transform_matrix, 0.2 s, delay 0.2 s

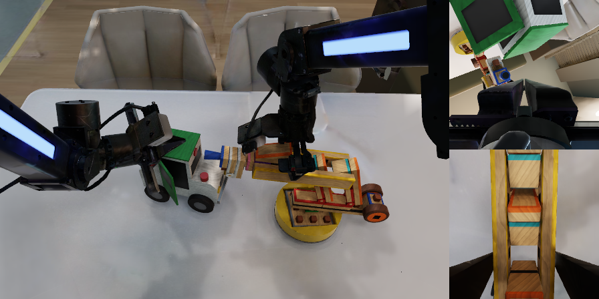R 386 -150 191, -5 -10 -99, -99 16 3, 67. L 431 65 227, 39 -86 -34, 88 23 43, 0. Camera 5 27 702, 64 -7 -76, -11 -99 0
right matrix: -0.161 -0.986 -0.045 0.386 -0.982 0.165 -0.095 -0.150 0.101 0.029 -0.994 0.191; gripper: 0.067
left matrix: 0.288 0.876 0.387 0.431 0.465 0.225 -0.856 0.065 -0.837 0.426 -0.343 0.227; gripper: 0.000

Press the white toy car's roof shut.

right matrix: -0.163 -0.986 -0.024 0.390 -0.954 0.163 -0.253 -0.183 0.253 -0.018 -0.967 0.194; gripper: 0.027
left matrix: 0.286 0.876 0.387 0.430 0.466 0.226 -0.856 0.065 -0.838 0.425 -0.343 0.227
